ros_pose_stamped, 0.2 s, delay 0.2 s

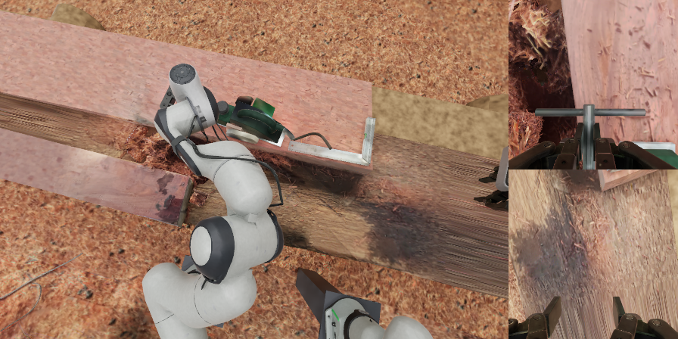R 525 -497 354, 0 0 -100, 98 -19 0, 59. L 614 476 156, 3 15 -99, 99 -12 1, 13. Camera 277 147 1053, 21 5 -98, 23 -97 0
right_pose: {position: {x: 0.5250, y: -0.4969, z: 0.3541}, orientation: {x: 0.772, y: 0.636, z: 0.000, w: 0.001}}
right_gripper: {position: 0.0594}
left_pose: {position: {x: 0.6139, y: 0.4760, z: 0.1560}, orientation: {x: -0.744, y: -0.663, z: -0.063, w: 0.048}}
left_gripper: {position: 0.0131}

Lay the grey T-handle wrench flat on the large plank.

right_pose: {position: {x: 0.5252, y: -0.4966, z: 0.3542}, orientation: {x: 0.772, y: 0.636, z: -0.001, w: 0.001}}
right_gripper: {position: 0.0600}
left_pose: {position: {x: 0.6773, y: 0.5156, z: 0.1365}, orientation: {x: -0.703, y: -0.703, z: -0.071, w: 0.076}}
left_gripper: {position: 0.0001}
